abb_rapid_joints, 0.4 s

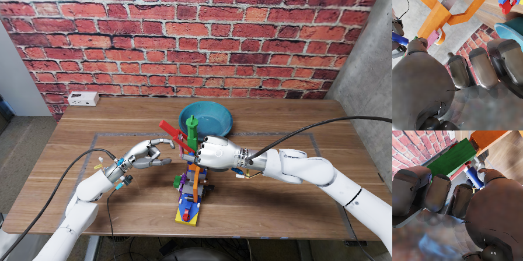R joints -27 -61 -41 -116 -66 30 -25, 465 34 270, 39 62 -68, -12 -70 -71, 13, tips -16 -145 243, -15 -166 244, -3 -137 150, 18 -140 143, 34 -151 127. L joints 45 35 21 -68 -25 -41 -24, 523 108 211, -16 -99 -6, 99 -16 -2, 45, tips -49 139 239, -48 192 239, -19 146 142, 0 150 131, 19 159 122. Camera 41 8 890, 66 1 -75, 2 -100 0
T_ROB_R: MoveAbsJ [-26.5,-60.9,-40.8,-116.2,-65.9,30.2,-25.2], vmax, fine, tool0;
T_ROB_R: g_MoveTo 12.9;
T_ROB_R: Set_thumb [-15.7,-144.9,243.4];
T_ROB_R: Set_index [-14.6,-165.9,244.2];
T_ROB_R: Set_middle [-3.3,-137.1,150.1];
T_ROB_R: Set_ring [18.2,-140.3,142.8];
T_ROB_R: Set_little [34.3,-151.4,126.6];
T_ROB_L: MoveAbsJ [44.9,34.5,21.1,-68.1,-25.4,-40.7,-24.5], vmax, fine, tool0;
T_ROB_L: g_MoveTo 45.4;
T_ROB_L: Set_thumb [-49.1,138.5,239.2];
T_ROB_L: Set_index [-48.2,192.3,238.8];
T_ROB_L: Set_middle [-19.1,145.8,141.9];
T_ROB_L: Set_ring [0.0,150.1,131.3];
T_ROB_L: Set_little [18.9,158.8,122.1];

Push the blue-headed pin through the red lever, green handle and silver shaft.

T_ROB_R: g_MoveTo 0.0;
T_ROB_R: Set_thumb [-15.9,-144.6,243.6];
T_ROB_R: Set_index [-14.5,-165.7,244.2];
T_ROB_R: Set_middle [-3.4,-137.2,150.0];
T_ROB_L: MoveAbsJ [45.3,37.7,22.8,-74.9,-12.7,-36.5,-16.5], vmax, fine, tool0;
T_ROB_L: g_MoveTo 48.5;
T_ROB_L: Set_thumb [-48.8,139.3,239.1];
